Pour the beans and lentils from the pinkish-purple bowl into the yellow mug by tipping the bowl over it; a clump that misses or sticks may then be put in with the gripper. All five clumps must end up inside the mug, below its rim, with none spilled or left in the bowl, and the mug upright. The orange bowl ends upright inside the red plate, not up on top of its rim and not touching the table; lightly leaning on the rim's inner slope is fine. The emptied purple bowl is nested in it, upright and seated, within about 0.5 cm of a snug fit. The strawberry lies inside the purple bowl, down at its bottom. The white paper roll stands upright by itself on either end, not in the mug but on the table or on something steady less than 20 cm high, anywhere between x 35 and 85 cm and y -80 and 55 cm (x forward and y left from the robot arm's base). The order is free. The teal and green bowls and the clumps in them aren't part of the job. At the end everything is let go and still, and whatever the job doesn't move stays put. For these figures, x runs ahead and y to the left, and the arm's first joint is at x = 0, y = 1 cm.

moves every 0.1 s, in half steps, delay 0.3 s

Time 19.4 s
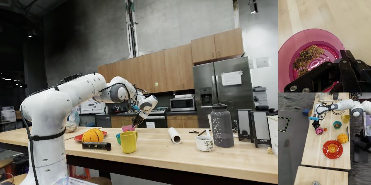C497 R479559573438568539569525568003e457484449

R491408491
R491438486494496501497
R491466481493496500497
R491486481493496500497
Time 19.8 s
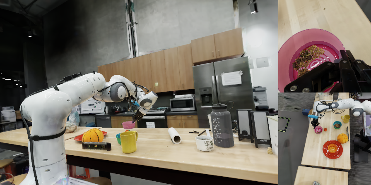C497 R480549576439568541570523567003e457482449

R491494479493496500497
R491494479493496500497
R491494479493496500497
R492494480493496500497
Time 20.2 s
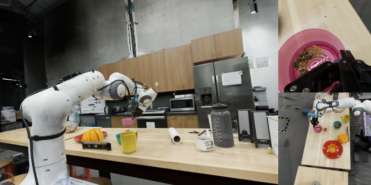C497 R480543576439567541571523567003e457480448

R496496482494496498497
R499498487
R501500491
R501502496
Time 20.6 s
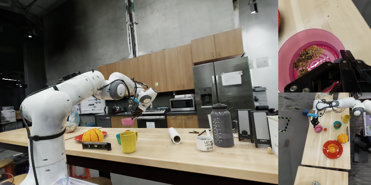C497 R479543575438568539569525568003e457479448

hold
hold
hold
hold
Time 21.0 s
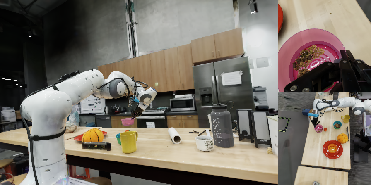C497 R479542573438569538569525568003e457478448

R499500504
R499500504
R499500504
R502500504
R502500504
R505494479500496497497
R510490455498492496497
R516480406494482491497
R520470364493472490497
R523462329491464486497
R521456310491460486497
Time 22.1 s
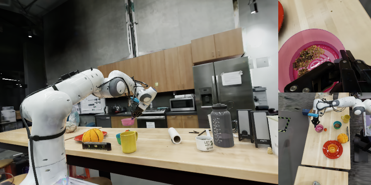C497 R479543572438570537569525568003e457476448

R517456302489458485497
R511458301490456483497
R507460303490454483497
R503462305493454483497
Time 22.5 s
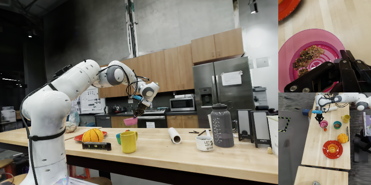C497 R485539554440576525561524576003e458462441

R504462308494452481497
R504462310497452480497
R504462310497452480497
R504460313498452482497
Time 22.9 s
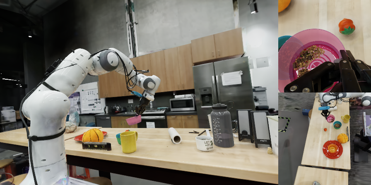C497 R491533524445584505544524586003e454444431

R505460316501454481497
R508462318503456482497
R505466333504460474497
R503472349506466467497
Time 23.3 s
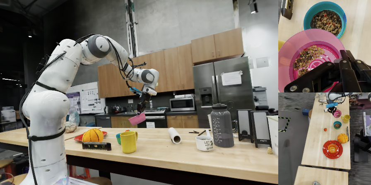C497 R495528497455589490527524593003e446431420

R486484396506474450497
R473494436507480439497
R459502471509486430497
R448506490508490424497
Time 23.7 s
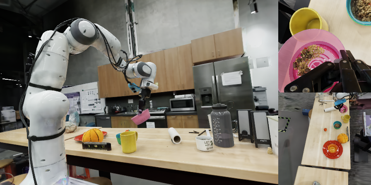C497 R498523472469593481514524596003e436421406

R447510498508494424497
R448510500509494423497
R456510500509496430497
R460508501510496435497
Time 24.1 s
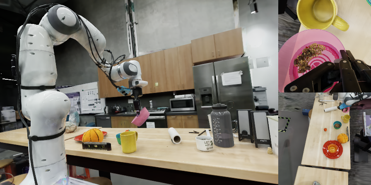C497 R495524466503598481515519597003e422414393

R473502503509496457497
R488496506509496477497
R500490510507498490497
R509486511506498495497
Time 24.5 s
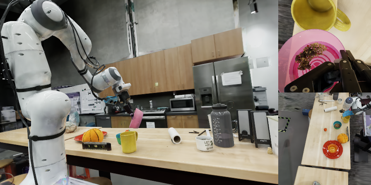C497 R489527465537591481519512597003e412413385

R509486514505496496497
R508490516505496496497
R505492514502496497497
R503494510
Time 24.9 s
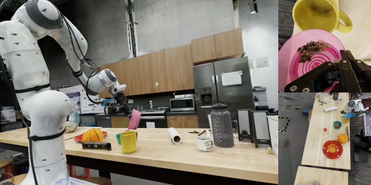C497 R487527464542589483520510598003e409413383

R500496507
R501498506
R502498504
hold
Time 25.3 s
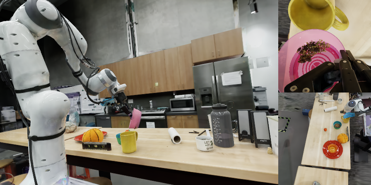C497 R488526465544589485519508598003e408413383

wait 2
R494506501501500488497
R487512501502500477497
R478522499503500465497
R469530495504500461497
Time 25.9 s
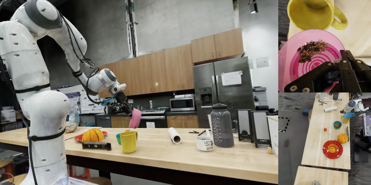C497 R488526466544588485518507598003e408413383

R467532491504502461497
R471528489504502464497
R477520488503502465497
R482516487502504467497
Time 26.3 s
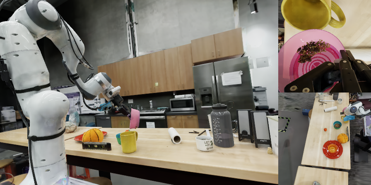C497 R486527467559579486518504598003e406413384

R484512488502504467497
R484512491502504467497
R484510491500504466497
R484510491500504466497
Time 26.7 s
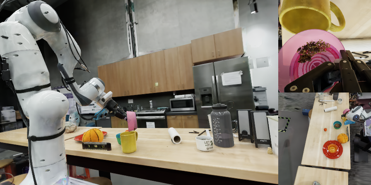C497 R482529467573567488518499598003e404413386

R483510493501504468497
R483510493501502468497
R486510495501502478497
R491510496501502488497
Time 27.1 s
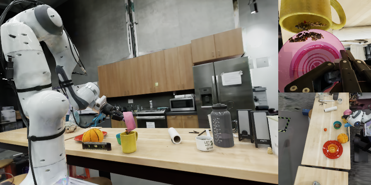C497 R480529466584553488518495598003e404413389

R495508496
R497502498
R497502498
R497502498
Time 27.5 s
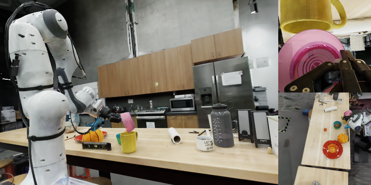C497 R479530466589545488518492598003e406414393

R497502498
R496504499
R498504499
hold
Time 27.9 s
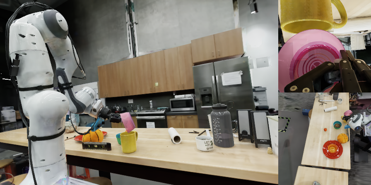C497 R479530465589544487518492598003e407414393

hold
hold
hold
hold
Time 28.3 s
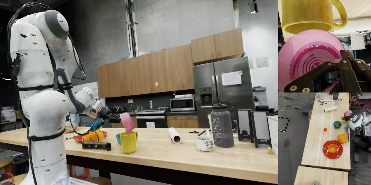C497 R478531465589544487518492598003e407414394

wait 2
R510486503497500518497
R520472502497498535497
R523456509496500556497
R522434518499500566497
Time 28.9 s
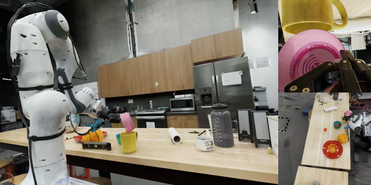C497 R479531465589544487519492598003e407414393

R485426548502502566497
R448432578504504562497
R406452610506510564497
R383470628505514565497
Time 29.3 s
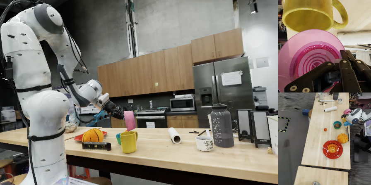C497 R482527466574565482524499597003e405413388

R374486636504518567497
R377496643503520571497
R380504645504522572497
R380508648506522574497
